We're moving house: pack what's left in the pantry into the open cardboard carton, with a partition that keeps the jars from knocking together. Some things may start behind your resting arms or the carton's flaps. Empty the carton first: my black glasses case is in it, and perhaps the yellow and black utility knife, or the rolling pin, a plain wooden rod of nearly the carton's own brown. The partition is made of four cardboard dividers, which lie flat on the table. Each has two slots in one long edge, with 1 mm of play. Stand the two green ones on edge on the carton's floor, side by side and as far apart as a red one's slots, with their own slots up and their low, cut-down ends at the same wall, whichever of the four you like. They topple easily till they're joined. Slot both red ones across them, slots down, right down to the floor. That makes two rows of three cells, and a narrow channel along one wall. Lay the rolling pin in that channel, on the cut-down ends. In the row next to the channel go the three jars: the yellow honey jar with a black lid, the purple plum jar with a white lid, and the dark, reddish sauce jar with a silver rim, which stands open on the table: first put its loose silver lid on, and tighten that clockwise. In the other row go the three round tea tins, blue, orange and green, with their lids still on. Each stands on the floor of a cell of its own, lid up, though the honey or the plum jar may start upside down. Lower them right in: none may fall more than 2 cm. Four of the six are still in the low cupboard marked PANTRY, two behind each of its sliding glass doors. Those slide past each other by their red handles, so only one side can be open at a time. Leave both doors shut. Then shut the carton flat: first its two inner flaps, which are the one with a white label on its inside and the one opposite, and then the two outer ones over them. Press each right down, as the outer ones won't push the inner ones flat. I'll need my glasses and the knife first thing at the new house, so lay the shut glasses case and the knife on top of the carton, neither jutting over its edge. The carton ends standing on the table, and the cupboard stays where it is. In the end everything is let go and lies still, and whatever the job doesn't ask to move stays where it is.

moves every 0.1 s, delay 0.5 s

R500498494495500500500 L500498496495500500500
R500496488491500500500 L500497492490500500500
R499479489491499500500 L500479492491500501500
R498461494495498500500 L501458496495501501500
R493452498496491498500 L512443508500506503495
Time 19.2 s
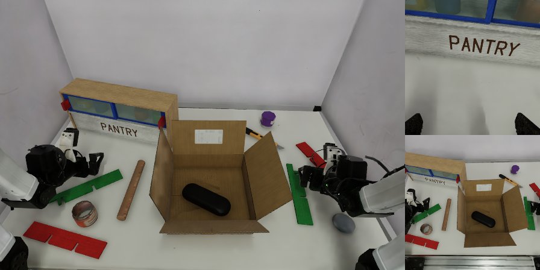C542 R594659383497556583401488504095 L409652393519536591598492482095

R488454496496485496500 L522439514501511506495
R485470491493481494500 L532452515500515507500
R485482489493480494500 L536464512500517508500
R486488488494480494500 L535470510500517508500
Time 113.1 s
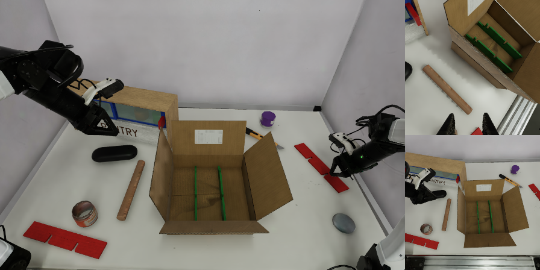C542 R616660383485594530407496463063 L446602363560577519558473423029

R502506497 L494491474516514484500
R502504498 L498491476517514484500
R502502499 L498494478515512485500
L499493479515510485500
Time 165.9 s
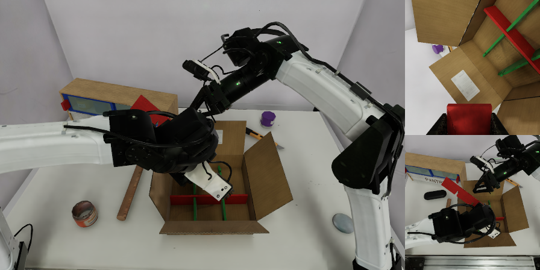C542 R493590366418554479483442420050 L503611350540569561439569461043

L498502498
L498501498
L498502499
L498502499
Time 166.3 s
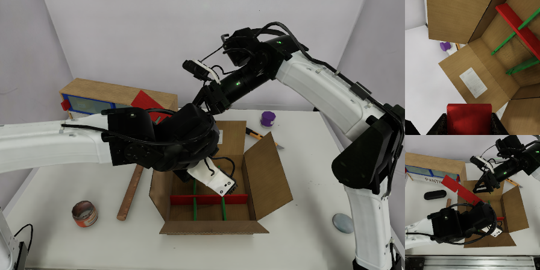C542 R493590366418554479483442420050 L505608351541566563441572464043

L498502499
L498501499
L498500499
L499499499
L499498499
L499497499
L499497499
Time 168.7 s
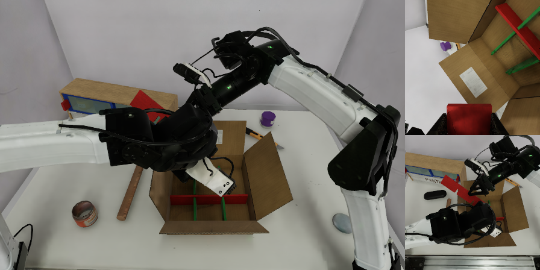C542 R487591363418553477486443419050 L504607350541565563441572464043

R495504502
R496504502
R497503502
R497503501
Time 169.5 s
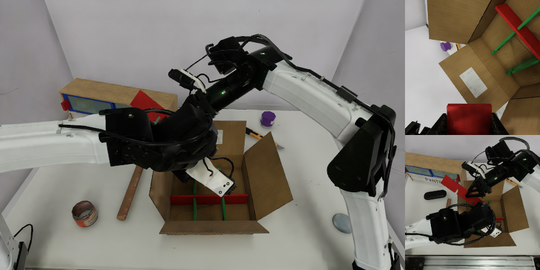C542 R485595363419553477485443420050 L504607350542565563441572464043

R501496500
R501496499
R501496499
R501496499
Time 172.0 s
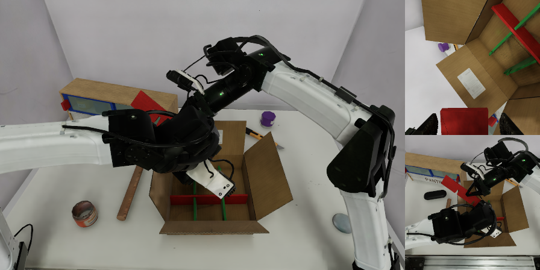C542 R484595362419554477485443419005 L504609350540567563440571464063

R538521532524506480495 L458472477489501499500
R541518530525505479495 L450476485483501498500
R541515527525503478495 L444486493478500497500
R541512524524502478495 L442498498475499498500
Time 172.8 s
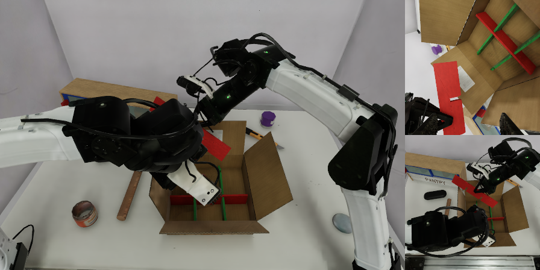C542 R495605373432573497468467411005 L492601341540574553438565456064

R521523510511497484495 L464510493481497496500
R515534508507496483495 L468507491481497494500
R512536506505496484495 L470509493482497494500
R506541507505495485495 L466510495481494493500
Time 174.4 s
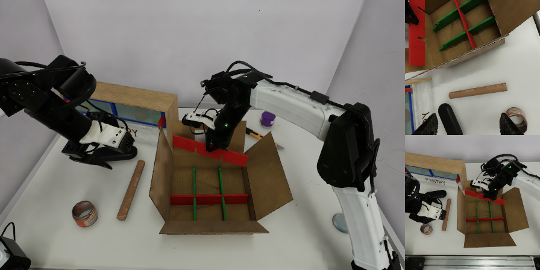C542 R507634381465594506469495405005 L451606347549585516471534410064

R501509499503497496495 L488491484486490474500
R501509498503497496495 L490490484488489473500
R501508498502497496495 L490488486489489473500
R501505499502498497495 L492488486491490473500
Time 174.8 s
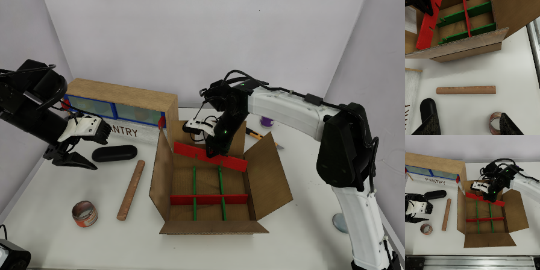C542 R507639381466594506469495405005 L441606347562577514493522403064

R501502500 L497489488493494478500
R501502501 L499490488494495479500
R501502500 L500490489495496481500
L498491490496494481500
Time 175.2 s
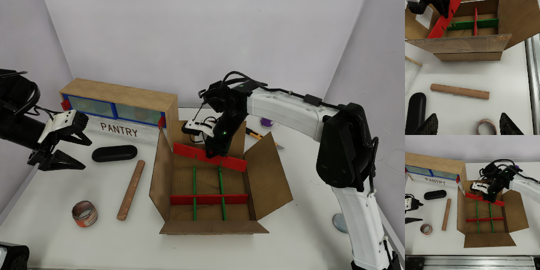C542 R507641381468594506471497404005 L435605346572568517510515402064

L500492490497497484500
L501494491497497486500
L500495493497497487500
L497497494497495488500
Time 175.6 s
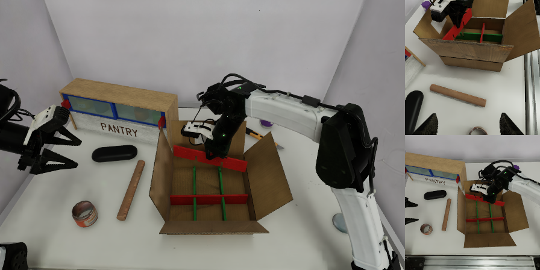C542 R507641381470595508472499404005 L432603345579557523522508403064

L497497493497496488500
L501497493498498489500
L504497492498500490500
L505498492498501491500
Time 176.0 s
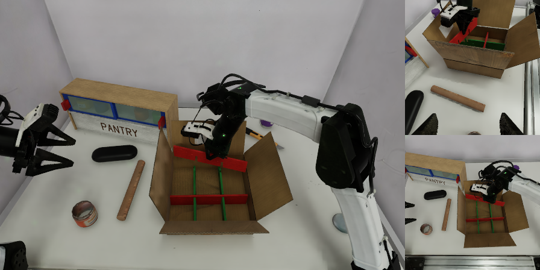C542 R507642381470595508472499404005 L430602345582550527529505404064

L505496493499501492500
L505497493499501492500
L504497494499501493500
L504497495499501495500
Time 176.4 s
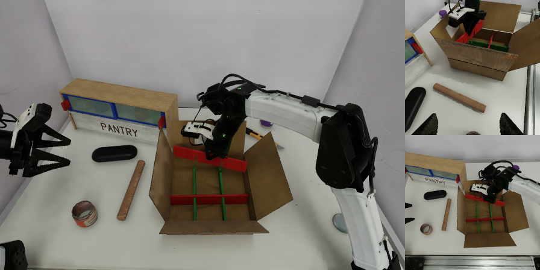C542 R507642381470595508472499404005 L428602345582548531534503406064

L502496498500501497500
L502498499
hold
hold
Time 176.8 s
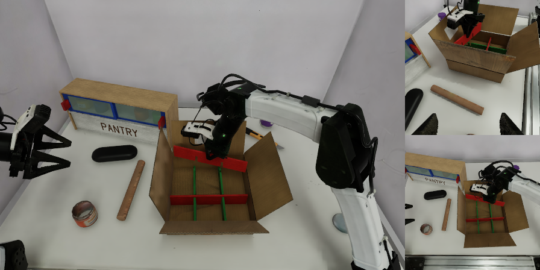C542 R507642381470595508472499404005 L428602344584545531534501406064

hold
hold
R498502499500499500495
R497505499500498500495
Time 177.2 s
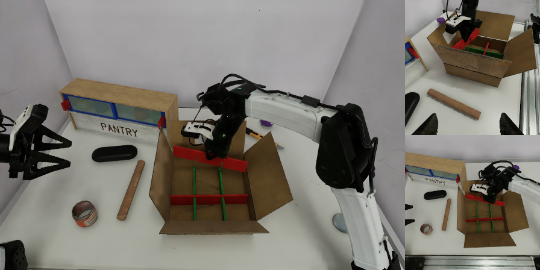C542 R507642381470595508472499404005 L429601343586542530534499406064

R497509499
R497512499
R497511499
R497510499500497500495
R497509500500496500495
R497508499500495500495
R498507499500492500495
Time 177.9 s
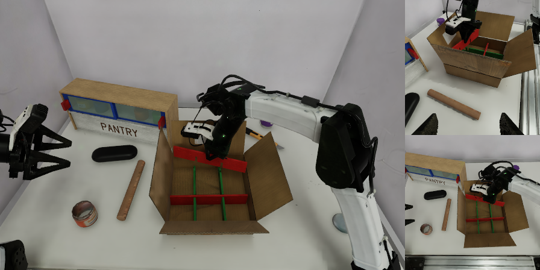C542 R507643380470595508472499404005 L429601343586542530534499406064

R498506498500488500495
R499505498500486500495
R500504499501485500495
R500502501501486500495
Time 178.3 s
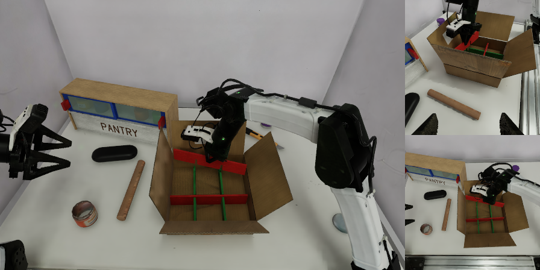C542 R507645380470595507473499404005 L429601343586542530534499406064

R501499502501486500495
R500497501500488500495
R500496501500490501495
R501495501500492501495
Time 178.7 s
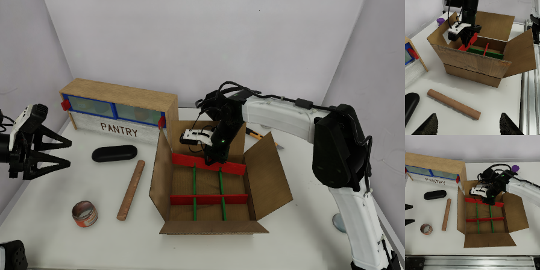C542 R506648380469595504482498402005 L429601343586542530534499406064

R501494500499493501495
R501494501499494501495
R500495502499494501495
R501495501499495501495
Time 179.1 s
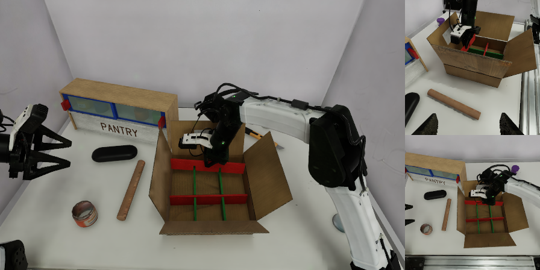C542 R506649379470595501494499400005 L429601343586542530534499406064

R501495501499496501495
R501494501
R500494501
R501495501
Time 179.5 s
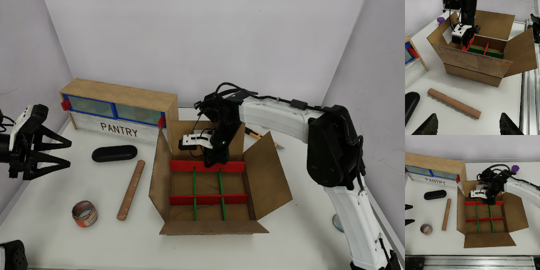C542 R506649379470595500498499400005 L429601344585542530534499406064

R501496501
R500498501
hold
hold
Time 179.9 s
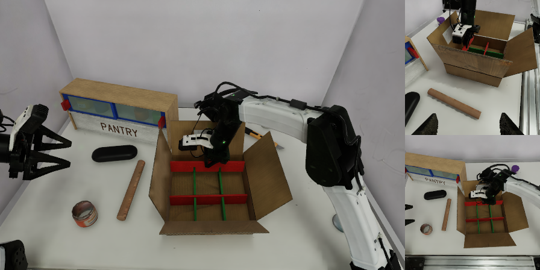C542 R506649379470595498502499400005 L429601344585542530534499406064

hold
hold
hold
R500504502
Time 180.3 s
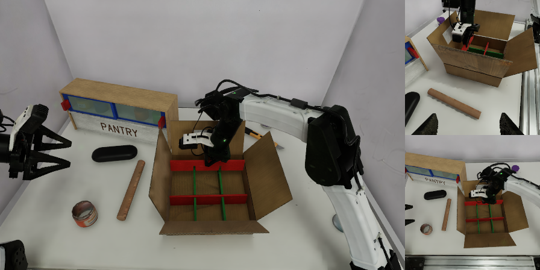C542 R506648379469595497503498400005 L429601344585542530534499406064

R500506503
R500508503
R500510503
R500511503
R500514502
R500516502
R500518501
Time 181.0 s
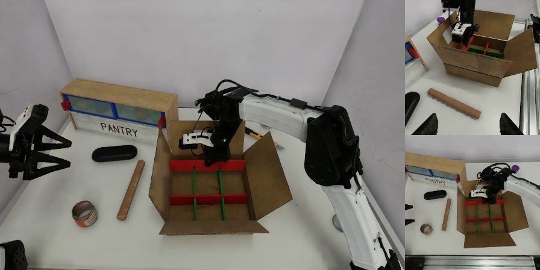C542 R506649379470595497503497400005 L429601344585542530534499406064

R500518501
R500518500
R500515500
R501515500
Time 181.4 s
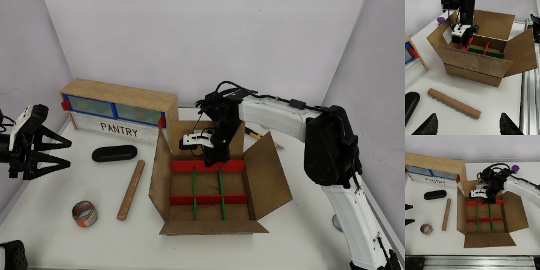C542 R506650380469595497503498400005 L429601344585542530534499406064

R501515500
R501516499
R501516499
R501514499
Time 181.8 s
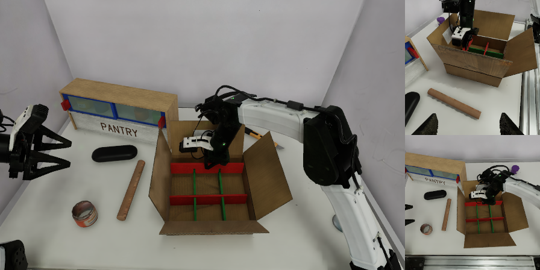C542 R506653380469595497502498400005 L429601344585542530534499406064

R501511499
R501510499
R501509498
R501509498
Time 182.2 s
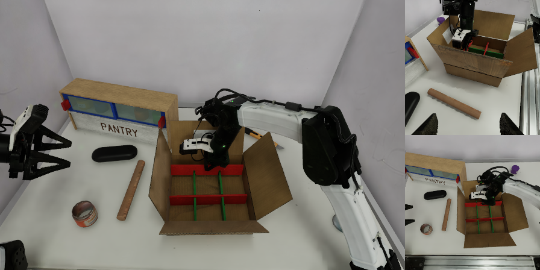C542 R506655380469595498502498400005 L429601344585542530534499406064

R501509498
R501506499
R501503499
hold
hold
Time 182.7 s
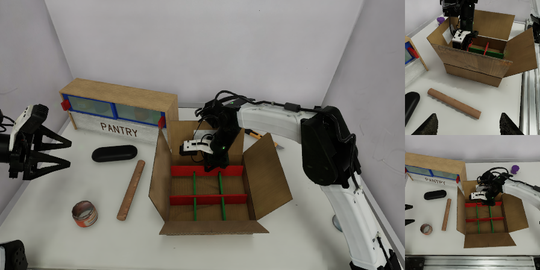C542 R506657380469595498502498400005 L429601344585542530534499406064

hold
hold
hold
R500502500
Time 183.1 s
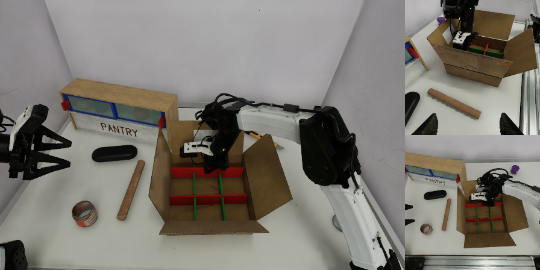C542 R506658380469595498502498400005 L429601344585542530534499406064

R500505500
R500507501
R501510501501499499495
R501511500
R502512499500499498495
R502509500
R502506500
R502504500
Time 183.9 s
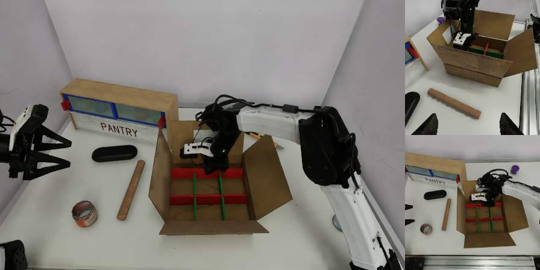C542 R506659380469595498502498400005 L429601344585542530534499406064

R502504500
R503504501
R503504501
R503504501
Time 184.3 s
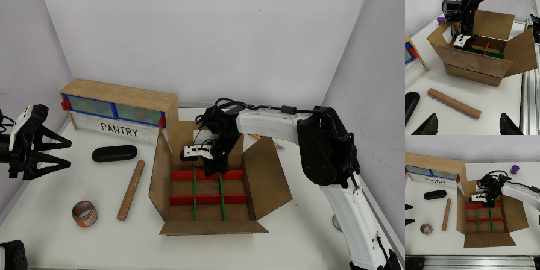C542 R506662380469595497503498400005 L429601344585542530534499406064

R502504500
R502504500
R502504500
R502503500
R502503500
R502503500
R501503500
R501503500
R501502499
R501502499
R500502499
R500502499
R500502499
R501502499
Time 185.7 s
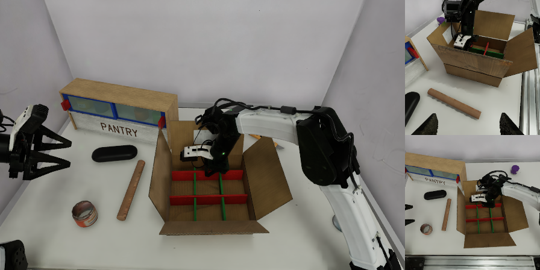C542 R506662380470595498503499400005 L429601344585542530534499406064

R501502499
R501502499
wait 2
R501502499499500500525
R500502499499500500525
R500501499499501500521
R498490500
R496481502502502504500
R496481502502502504500
R499472499501502502500 L498508504493497503490
R502464496500501501500 L497516507486495506490
R502454495 L498524511480492509493
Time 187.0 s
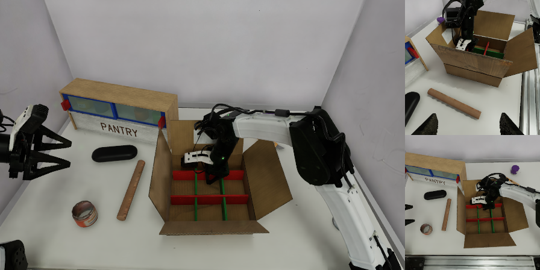C542 R508667379473596495504496400029 L429601344585542530534499406064

R501448497499501501500 L498530514476491511500
R499442500 L498530516476489513500
R500440499499501504500 L497530517476487514500
R502454497499501503500 L496522515482489511500
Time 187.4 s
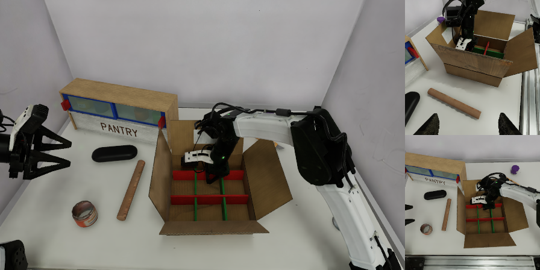C542 R508666379473596495504496400029 L429602344585543530534498406058

R511457495497502506500 L496520515485488511500
R517457496496503508500 L496518516486488512500
R517458498497503510500 L497516515488489511500
R522457497497503511500 L498516516488488512500
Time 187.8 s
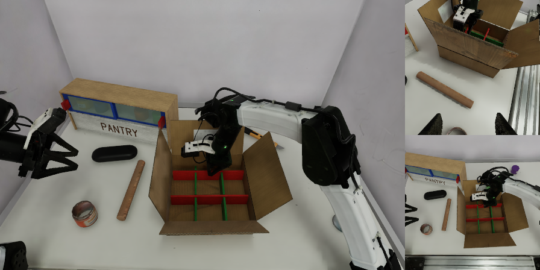C542 R508651379473596495504496400029 L430610346579558522540480410054

R525460493497503512500 L497516518489487512500
R527465490495502512500 L498515518490487512500
R530467490495503512500 L498516519491486512500
R530467490496503513500 L498516520492485513500
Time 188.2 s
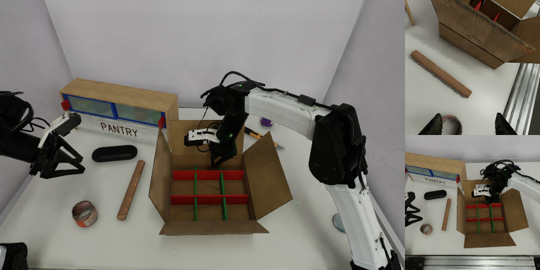C542 R512642378471595494502494400029 L430616348572567518547472417054

R532469487496503514500 L498515520493484513500
R520476489497501511500 L497510518495487510500
R519476487498501513500 L497509519496486510500
R519477486499502514500 L498509520497486510500
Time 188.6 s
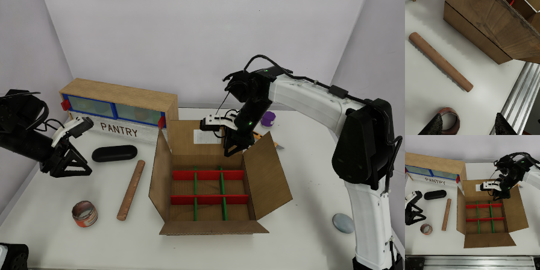C542 R521631378462592494496492400029 L431621350564576514557467425054

R525476482498503515500 L501512520497485512500
R518476490501502513500 L500509518498488509500
R516473490503502515500 L500508519499486510500
R516476484502502516500 L500508521500485510500
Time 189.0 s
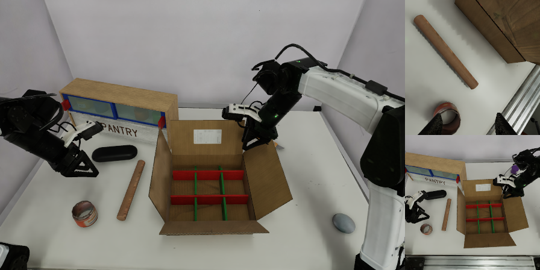C542 R533622376452588495490489401029 L432627353554583513568466435054

R522477478501503518500 L502510523500483512500
R516478487503502515500 L502507520501486509500
R514475485506502516500 L501507521502484509500
R513478481506502517500 L502507522503483510500
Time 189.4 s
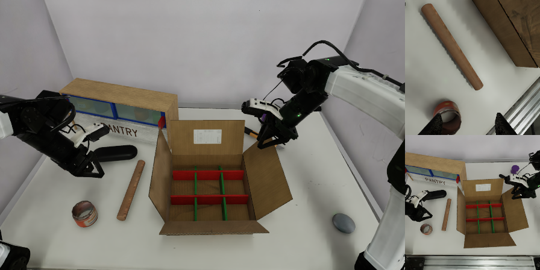C542 R541616372445584497486487402029 L433630355546588512575469442054

R517480475505503519500 L504509524503482511500
R520476474508506521500 L507512525504480511500
R518474472511505522500 L507511527506477511500
R512479475510504520500 L506508526507478510500
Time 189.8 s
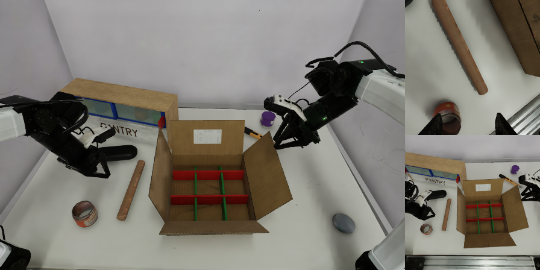C542 R549611366436577502481487403029 L435634357537592513583474450054

R510482475511504519500 L510509527509477510500
R508486474512504519500 L512510530511475510500
R509494474511506517500 L517512530513476509500
R508496476512507515500 L520512530515477507500
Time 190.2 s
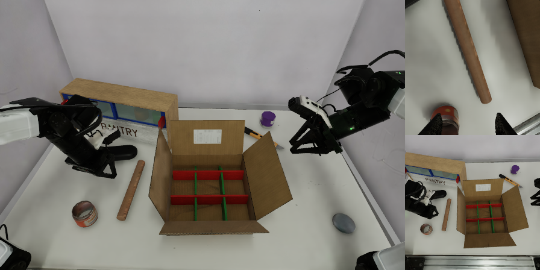C542 R558606355426566512474488404029 L438639360525595516591482463054

R503494487509503511500 L517514528515481504500
R499494497506500509500 L514514525514485502500
R496492504504497507500 L510514522512488501500
R497496506501497506500 L504512516509491501500
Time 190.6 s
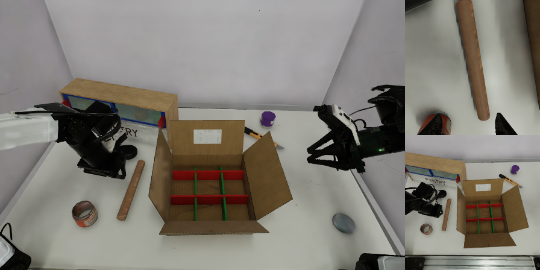C542 R564603345420554525466493406029 L443644363513597522597492477054

R497496506501497505500 L498514510506493503500
R498496506501498505500 L495514506504495504500
R498496506501498504500 L493515505503496504500
R499496504502499503500 L493515503502497505500
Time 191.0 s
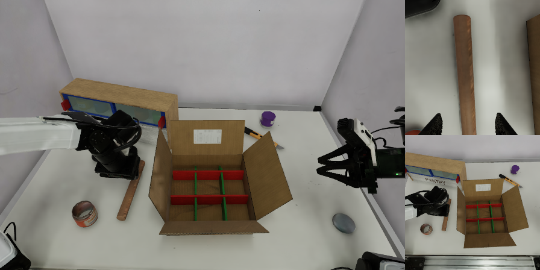C542 R565603340419547534461499408029 L449648367509595531599495487054

R499497502 L492515502502497505500
R500498500 L493513503502497505500
L493514502501498505500
L493512503502498504500
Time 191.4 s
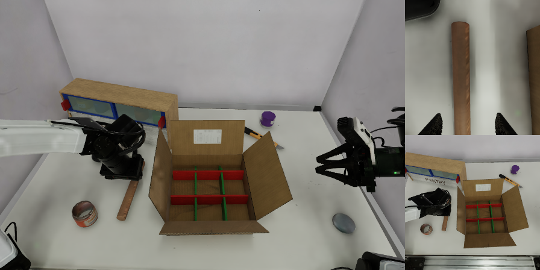C542 R565602341416545532463497407029 L450652369508594533599495490054

L493510503502498504500
L494507503502498504500
L495505504503498504500
L495504505503498504500
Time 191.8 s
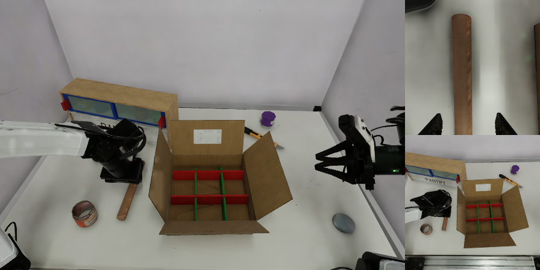C542 R564602342415542532464498407029 L450655368507594532599496490054

L495504505503498504500
L495504504502498503500
L495503502502498503500
L497502501
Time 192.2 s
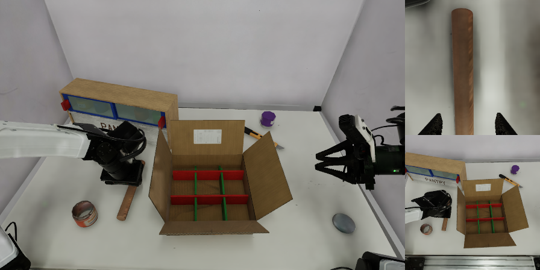C542 R564602342415542532464498407029 L449656367507595532599496490054

hold
hold
hold
hold
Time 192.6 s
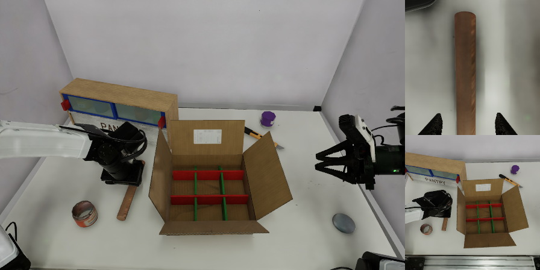C542 R565602342415542532464498407029 L448657369504594534600499491054

hold
L502507504501500499500
L503512507502500498500
L503513507502500498500
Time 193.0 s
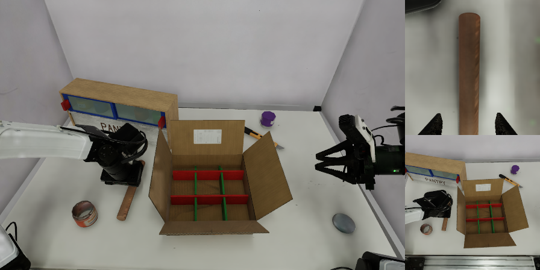C542 R565602342415542532464498407029 L448657369503594535600500492054

L502512506
L502509505
L501509504
L500508503
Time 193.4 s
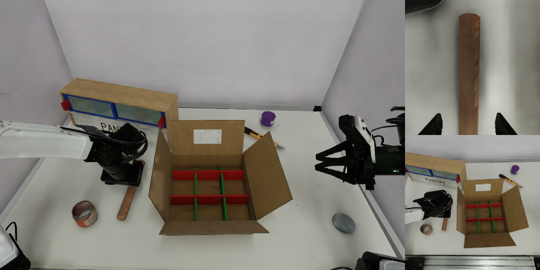C542 R564602342415542532464498407029 L448658369503594535600500493054

L499507502500500500500
L499507501
L498507500499500501500
L497508499
